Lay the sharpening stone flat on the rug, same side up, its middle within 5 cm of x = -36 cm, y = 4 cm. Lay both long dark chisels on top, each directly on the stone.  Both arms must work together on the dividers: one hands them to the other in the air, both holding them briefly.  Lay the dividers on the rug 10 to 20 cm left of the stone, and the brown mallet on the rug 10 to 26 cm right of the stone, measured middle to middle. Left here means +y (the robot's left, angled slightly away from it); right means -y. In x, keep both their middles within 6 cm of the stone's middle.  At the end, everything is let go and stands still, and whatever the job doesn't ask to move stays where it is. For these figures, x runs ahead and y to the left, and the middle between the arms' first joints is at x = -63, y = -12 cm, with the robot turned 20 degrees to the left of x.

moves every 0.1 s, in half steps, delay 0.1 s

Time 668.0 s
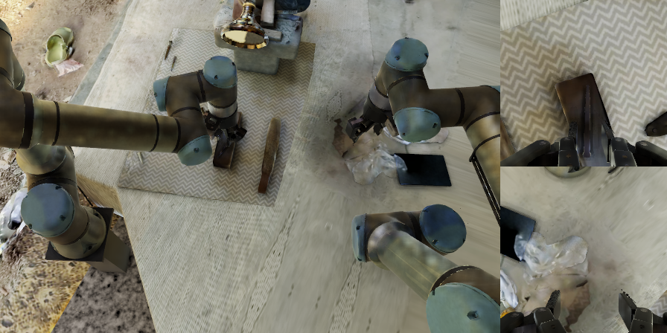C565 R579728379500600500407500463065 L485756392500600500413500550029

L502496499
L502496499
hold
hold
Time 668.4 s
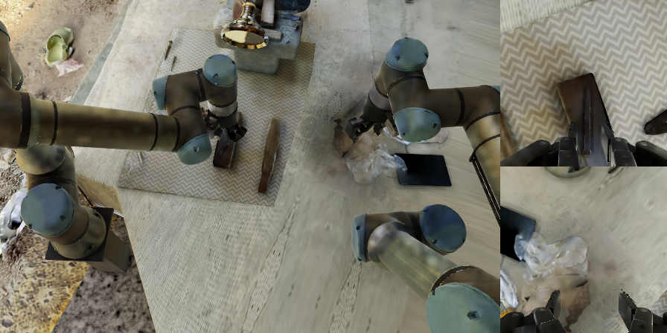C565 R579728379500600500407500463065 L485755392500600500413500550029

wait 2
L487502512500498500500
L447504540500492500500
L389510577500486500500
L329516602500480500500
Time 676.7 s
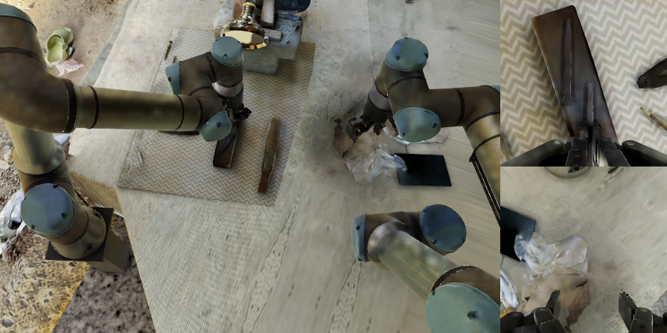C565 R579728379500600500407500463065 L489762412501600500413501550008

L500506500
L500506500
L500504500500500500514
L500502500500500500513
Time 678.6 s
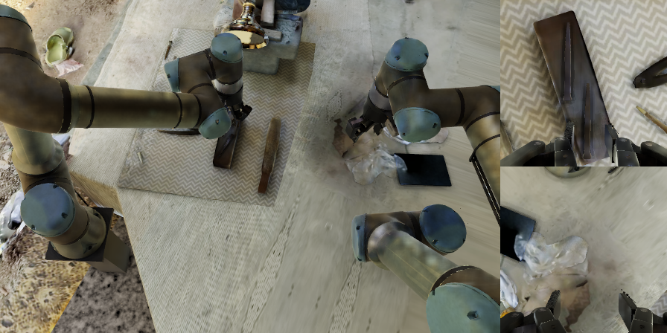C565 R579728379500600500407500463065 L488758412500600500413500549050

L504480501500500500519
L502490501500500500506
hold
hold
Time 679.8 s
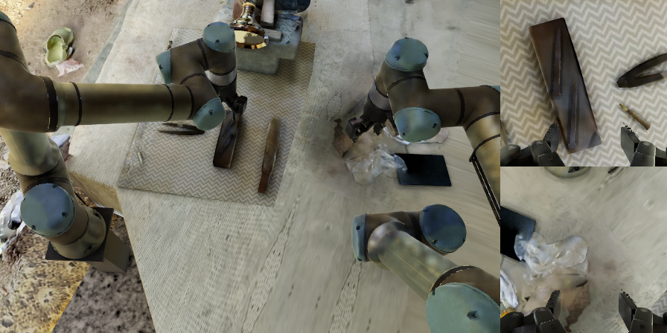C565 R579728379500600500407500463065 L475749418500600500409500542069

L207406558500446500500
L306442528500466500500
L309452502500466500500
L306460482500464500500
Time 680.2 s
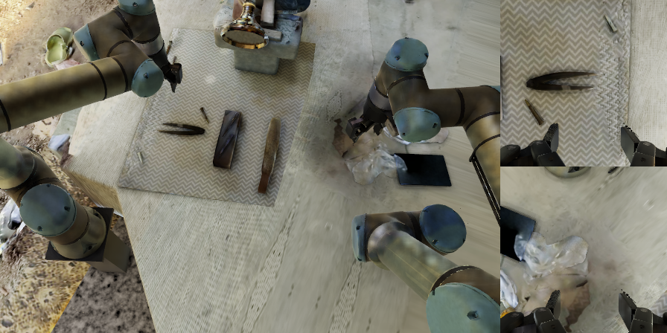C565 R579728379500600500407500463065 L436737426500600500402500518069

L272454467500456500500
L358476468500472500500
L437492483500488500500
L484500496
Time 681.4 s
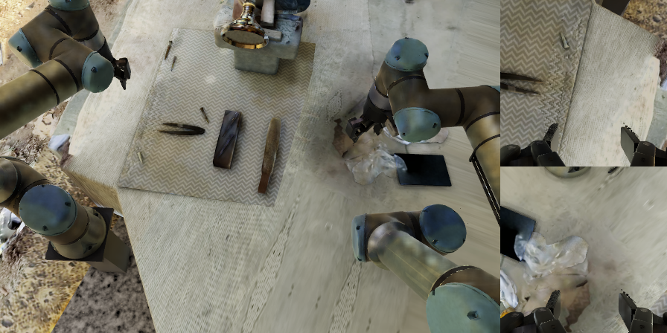C565 R579728379500600500407500463065 L404730421501600500400501497069

hold
hold
hold
hold
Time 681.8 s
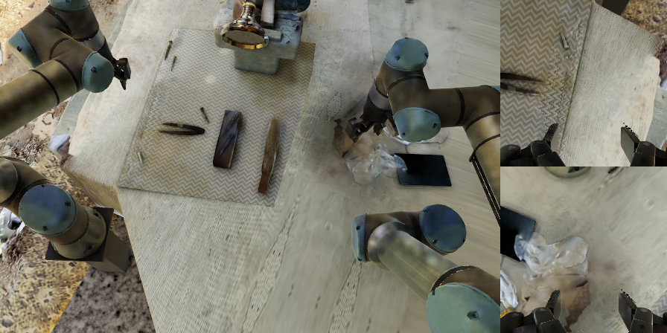C565 R579728379500600500407500463065 L404730421501600500400501497069

done
